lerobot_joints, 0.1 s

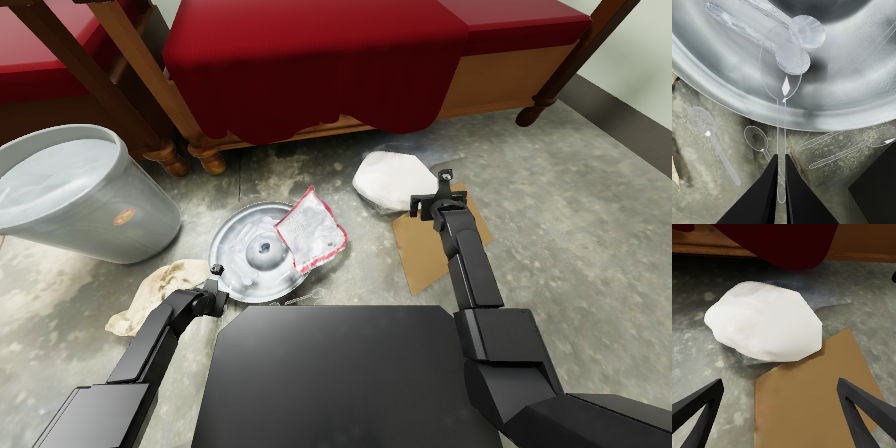R joints -5 8 1 -86 0 1 34, 603 -264 295, 84 -7 -54, 1 -99 14, 99. L joints -14 -24 4 72 17 -20 -49, 336 380 99, 19 -4 -98, -18 -98 1, 6. Torso joints 300. Base. Camera 218 25 815, 49 -1 -87, 0 -100 1
{"right_j1.pos": -5.1, "right_j2.pos": 8.4, "right_j3.pos": 0.6, "right_j4.pos": -86.1, "right_j5.pos": -0.4, "right_j6.pos": 0.6, "right_j7.pos": 34.3, "right_grip.pos": 99, "left_j1.pos": -13.9, "left_j2.pos": -24.3, "left_j3.pos": 3.6, "left_j4.pos": 72.1, "left_j5.pos": 17.3, "left_j6.pos": -19.7, "left_j7.pos": -48.9, "left_grip.pos": 6, "t1.pos": 300.0, "forward.pos": 0.0, "left.pos": 0.0, "turn_left.pos": 0.0}

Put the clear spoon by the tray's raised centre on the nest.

{"right_j1.pos": -5.1, "right_j2.pos": 8.4, "right_j3.pos": 0.6, "right_j4.pos": -86.1, "right_j5.pos": -0.4, "right_j6.pos": 0.6, "right_j7.pos": 34.3, "right_grip.pos": 99, "left_j1.pos": -17.1, "left_j2.pos": -22.8, "left_j3.pos": 7.5, "left_j4.pos": 72.9, "left_j5.pos": 19.1, "left_j6.pos": -15.8, "left_j7.pos": -48.8, "left_grip.pos": 0, "t1.pos": 300.0, "forward.pos": 0.0, "left.pos": 0.0, "turn_left.pos": 0.0}
